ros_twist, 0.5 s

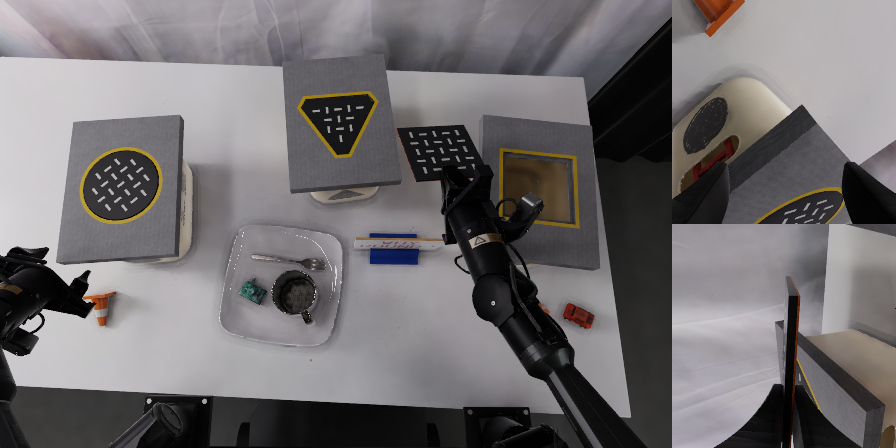R 419 -166 243, 92 20 -33, -35 7 -93, 5. L 256 460 191, 52 15 -84, 42 81 40, 65. Camera 148 3 859, 29 2 -96, 4 -100 -1

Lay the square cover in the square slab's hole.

right_twist: {linear: {x: -0.009, y: -0.114, z: 0.019}, angular: {x: -0.04, y: 0.13, z: -0.12}}
right_gripper: {position: 0.000}
left_twist: {linear: {x: -0.049, y: 0.019, z: -0.045}, angular: {x: -0.18, y: -0.04, z: 0.28}}
left_gripper: {position: 0.057}
